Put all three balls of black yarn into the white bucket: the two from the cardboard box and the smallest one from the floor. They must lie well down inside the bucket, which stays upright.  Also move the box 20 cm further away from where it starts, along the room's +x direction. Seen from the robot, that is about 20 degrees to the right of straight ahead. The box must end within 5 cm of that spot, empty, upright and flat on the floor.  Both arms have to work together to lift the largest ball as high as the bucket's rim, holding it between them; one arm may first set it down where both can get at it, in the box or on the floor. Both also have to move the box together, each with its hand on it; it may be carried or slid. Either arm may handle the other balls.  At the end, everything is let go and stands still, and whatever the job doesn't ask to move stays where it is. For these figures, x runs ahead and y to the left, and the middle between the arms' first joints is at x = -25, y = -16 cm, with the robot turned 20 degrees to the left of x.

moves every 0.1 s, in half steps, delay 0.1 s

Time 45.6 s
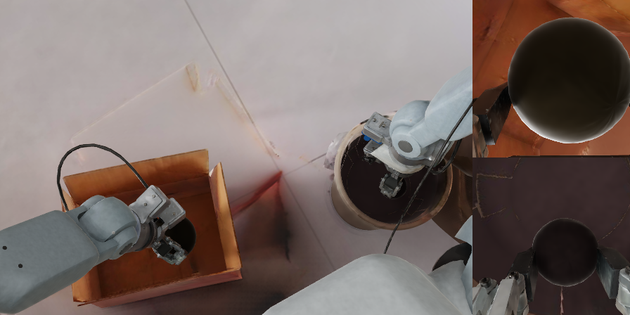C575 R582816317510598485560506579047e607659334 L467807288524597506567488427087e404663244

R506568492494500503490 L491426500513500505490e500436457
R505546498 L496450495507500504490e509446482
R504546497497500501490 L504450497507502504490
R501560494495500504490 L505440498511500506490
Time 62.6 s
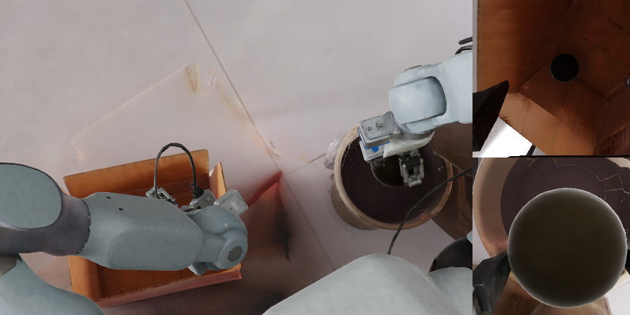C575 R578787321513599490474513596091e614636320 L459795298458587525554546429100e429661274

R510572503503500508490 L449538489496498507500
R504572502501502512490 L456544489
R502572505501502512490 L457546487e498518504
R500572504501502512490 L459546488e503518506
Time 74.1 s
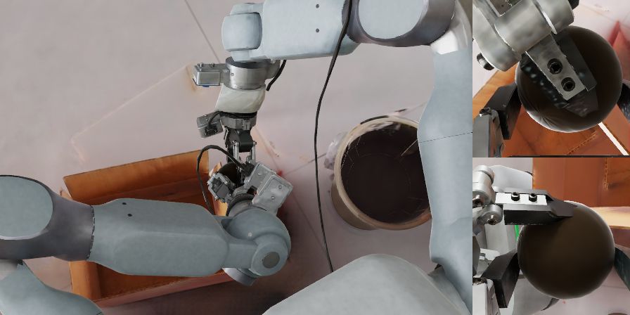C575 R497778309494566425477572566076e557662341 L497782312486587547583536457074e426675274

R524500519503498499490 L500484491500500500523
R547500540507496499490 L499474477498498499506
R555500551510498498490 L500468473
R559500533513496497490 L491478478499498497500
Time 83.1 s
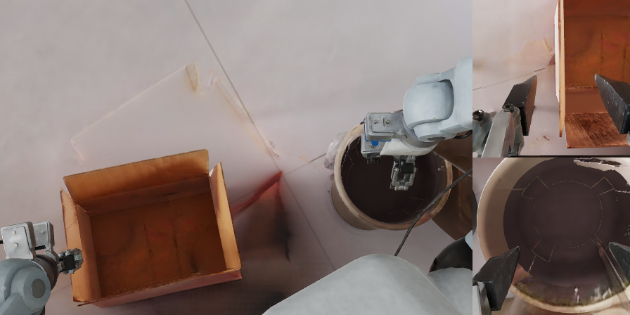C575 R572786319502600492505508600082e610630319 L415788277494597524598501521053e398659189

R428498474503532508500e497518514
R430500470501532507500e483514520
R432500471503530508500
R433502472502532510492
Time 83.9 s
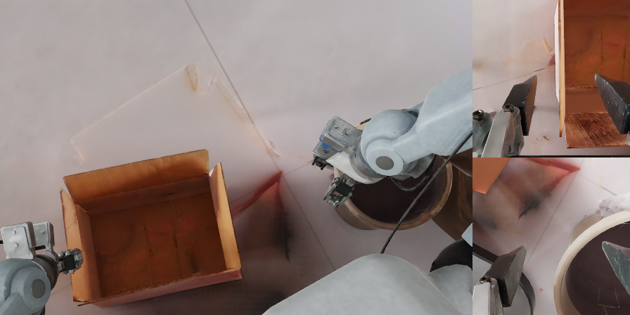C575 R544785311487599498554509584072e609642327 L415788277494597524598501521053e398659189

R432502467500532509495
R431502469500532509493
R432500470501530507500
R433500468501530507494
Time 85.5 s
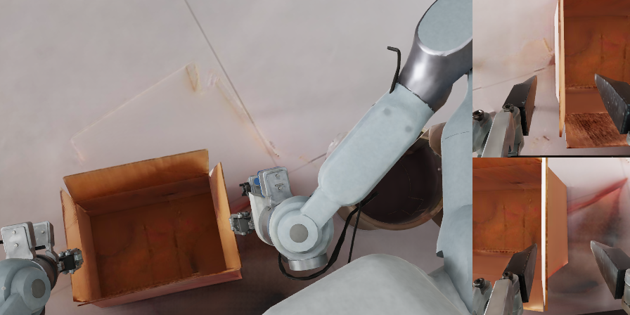C575 R502786296474595519595521524052e578687344 L415788277494597524598501521053e398659189

R484500492501506503500e493540496
R487502491500506500500e497544494
R489502490497506501500
R493498496
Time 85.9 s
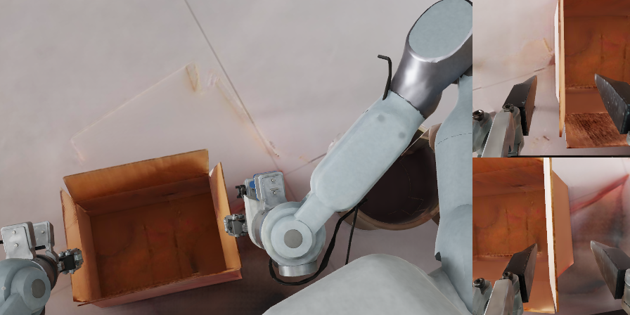C575 R500786295475595520596521519052e577693343 L415788277494597524598501521053e398659189

hold
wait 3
R496510500 L499510502
R494520503 L500520504
R489544508 L494544511e493492562
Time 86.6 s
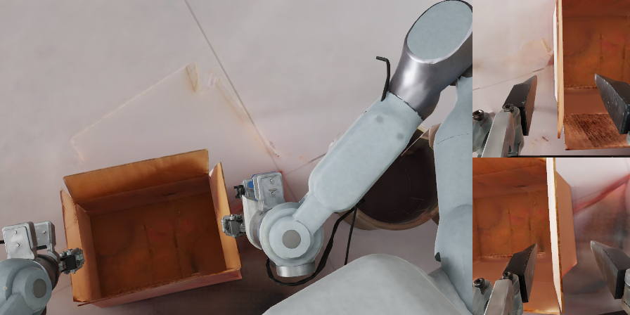C575 R499787295474594520596522519052e577695343 L416790277495597524598500521053e397659192

R485562512e509558487 L494562517e490502580
R485572515e514570482 L494572512
R494554511 L495552509
R495536509 L495536506
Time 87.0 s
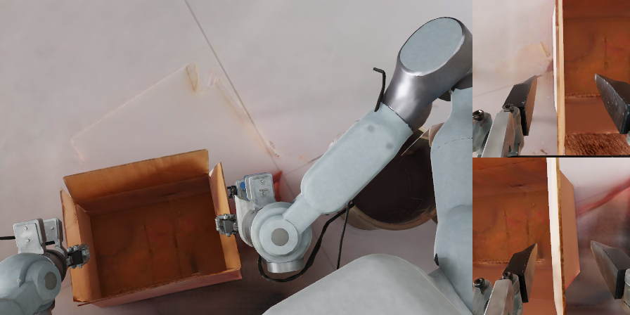C575 R496798297474594520596522519052e578704340 L415801280495597524598500521053e396660204

R492530507 L495532509
R495522504501500498460e513534489 L495522504499502502460
R499512502501500498460e518532487 L496508503499502502460
R501506498498500499460 L496500503500500500460e498508495
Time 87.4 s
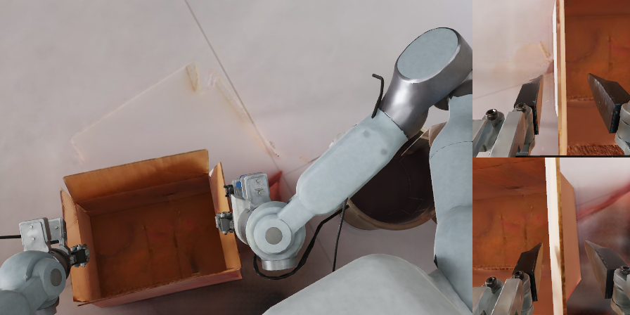C575 R495803299474594521596522519032e578709339 L415806281494597523598501520032e395662210

R499502502500500500477 L497500501500500500478e498508490
R504502502500500500491 L497500501500500500492
R504502502500500500492 L497500501500500500493
R498500530500500500492 L492498529500500500493
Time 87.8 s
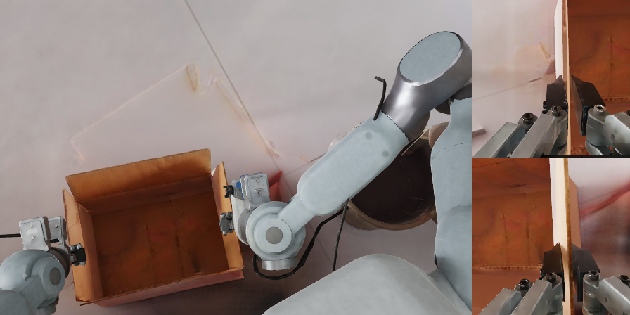C575 R494803299474594521596522519008e580710338 L415806282495597523598500520007e395663210

R494498560 L488496559500500500493
R494496564 L485496564
R491494565e530496498 L482494565
R491496570e531498496 L482496570
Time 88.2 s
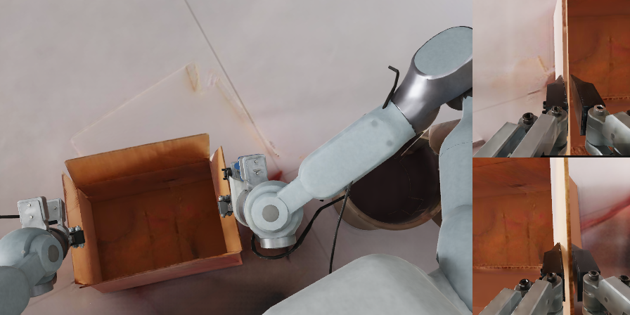C575 R493803308474594520595522520008e585707339 L414806291496597523598499520007e396663218

R488496575 L481494576e505514543
R488498575 L480496573e506518541
R489498578 L481496576
R488500579 L480498578
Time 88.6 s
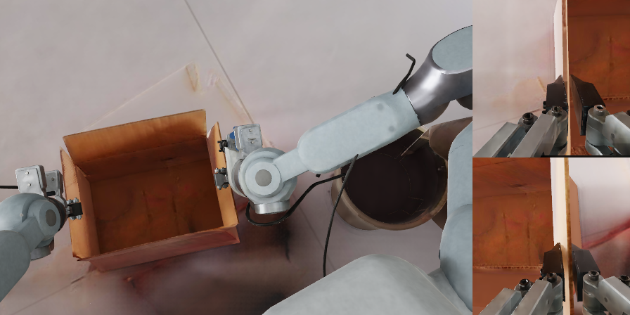C575 R491803322474594520595522520008e590706338 L412806305496597523598499520007e397665227

R489502578e511504497 L480498578
R491502570e509508496 L480500569
R494502546 L485498546
R497502537 L486500536
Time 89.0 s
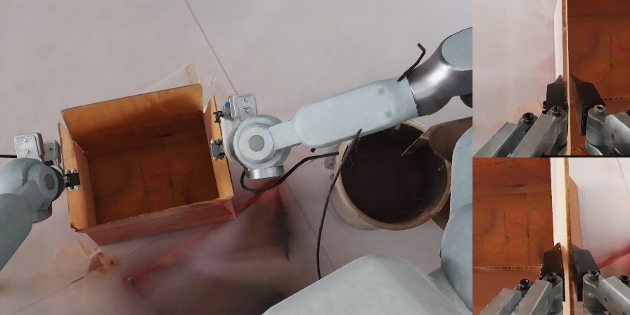C575 R489803336474594520595522520008e592705338 L410806319496597523598500520007e400667238

R498502535 L489502535
R497500537 L488498537
R496500529 L487498529
R496500525 L488498523e514494525
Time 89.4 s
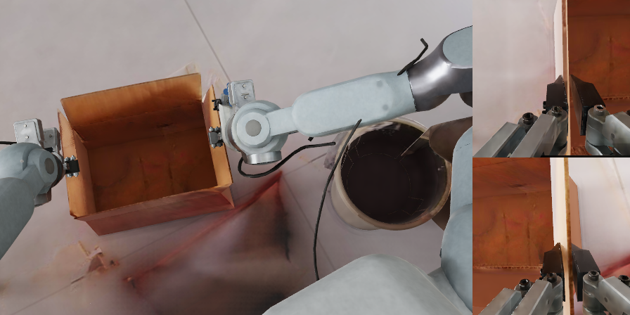C575 R488803342474594520595523519008e592705338 L409806325496597523598500520007e402668243

R498500521 L488498519e514490525
R497500519 L487498516
R498502517e499508497 L488500514
R498502517e499510497 L490500515
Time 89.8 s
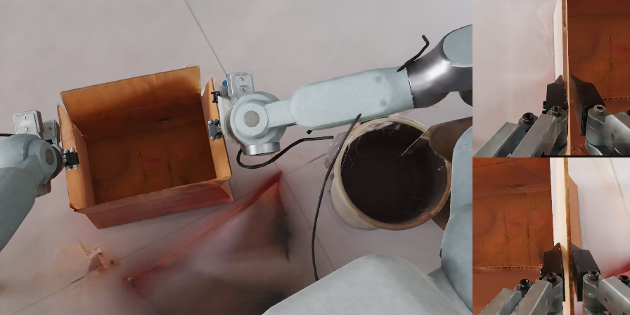C575 R487804346474594520595523519008e592704338 L408806329496597523598499520007e404667247

R500502513 L491500513
R500500509 L491500509e509492514
L492498503e508492511
L491500500
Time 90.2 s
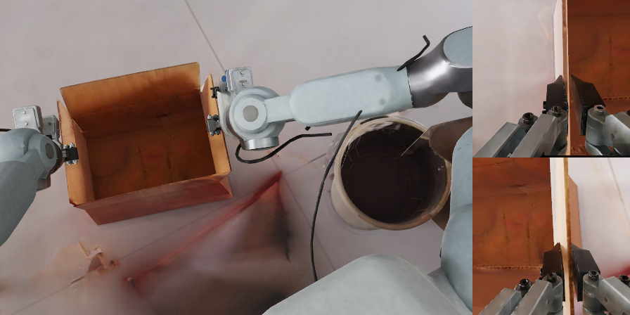C575 R487804348474594521596523519008e592705338 L408807331496597523598499520007e405667249

L491500500
L492500498
L492500498
L494500499
L494500499
L492500498
L492500498
L494500499
L494500499
L492498498
L492498498
L494500499
L493500501
L491500500
L494498499
L494498499
L492500498
L492500498
L494500499
L494500499
L492498498
L492498498
R500500500500500500527 L494498499501498503528
R503498499500500500527 L494498499501498503528
R505476494500500500539 L495476493499500502540
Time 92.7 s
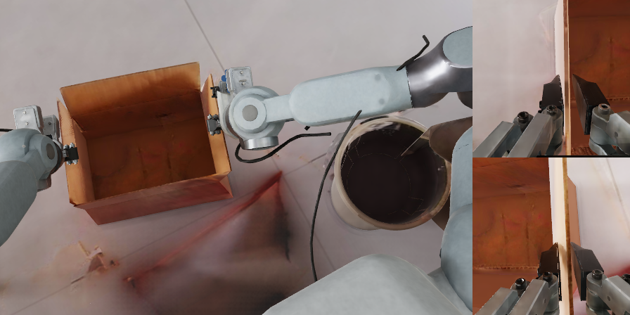C575 R487804348474594521596522519020e592705338 L408806331495597524598500520020e406666249

R510454489500500500524 L496452487499500502524
R511424483499500502513 L498422481500500500513
R518406478 L502408474e497428453
R515406479501498503509e539480493 L501408476502500501509e502428456
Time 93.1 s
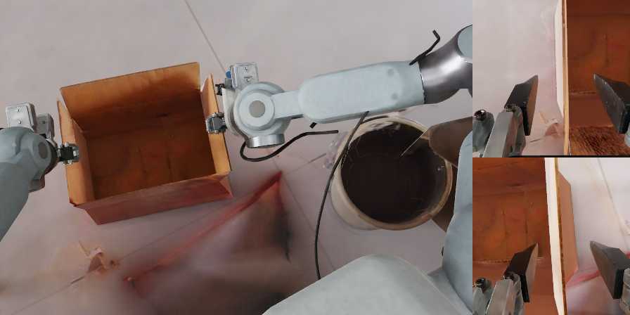C575 R491793345476595520596521518051e596701338 L408795328495597523598500520051e405659244

R513416480501498503508e533488492 L501418476501500503508
R505454482500498504506 L500456482499500502506
R497484494 L498486495
R497500496 L497502496
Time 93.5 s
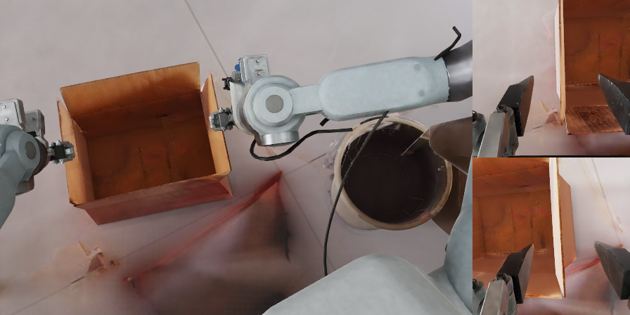C575 R494780343475594521596522519059e601698337 L409782325495597524598500520059e405649237

L496502495
L496502498
L496502498
L496500498
L496500498
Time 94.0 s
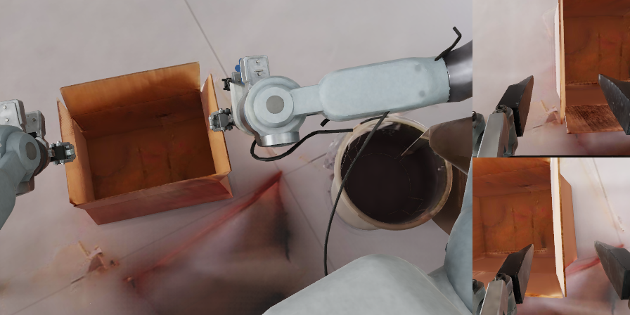C575 R493780343474594521596522519059e601698337 L409782325495597524598500520059e405649237

L496500498
L496500498
L496500498
hold
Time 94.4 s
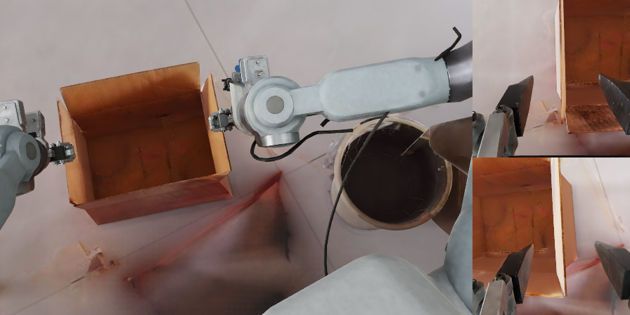C575 R493780342474594520596522519059e601698337 L409782325495597524598500520059e405649237

hold
hold
hold
hold
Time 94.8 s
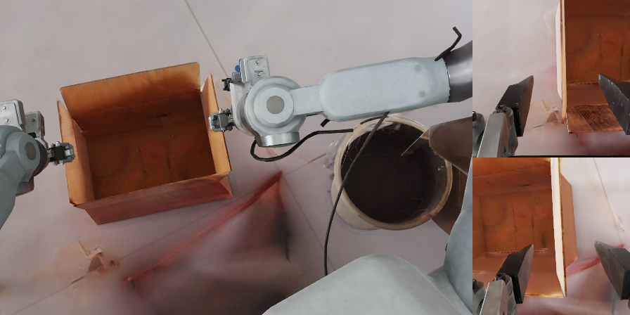C575 R493780342474594520596522519059e601698337 L409782325494597524598501520059e405649237

hold
hold
hold
hold
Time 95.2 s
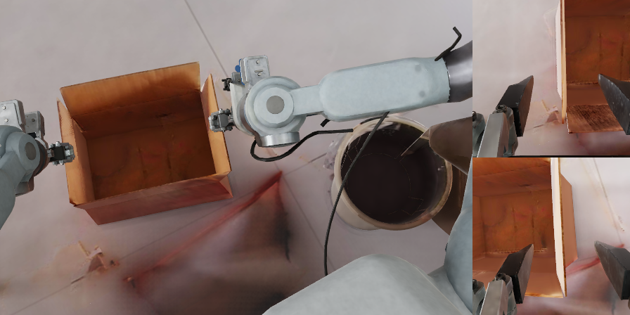C575 R493780342474594520596522519059e601698337 L409782324494597524598501520059e405649237

done
